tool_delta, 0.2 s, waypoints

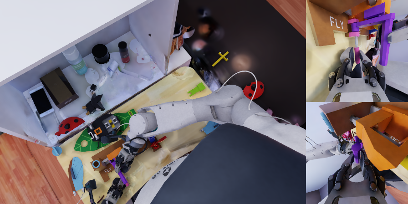R -140 1068 41, -45 58 -68, 53 79 32, 16. L -132 1135 4, 40 42 81, 44 -87 23, 14. Camera 1150, 0 95 30, 100 0 0

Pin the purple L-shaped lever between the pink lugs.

R500500500501499500484 L510500505500501500486
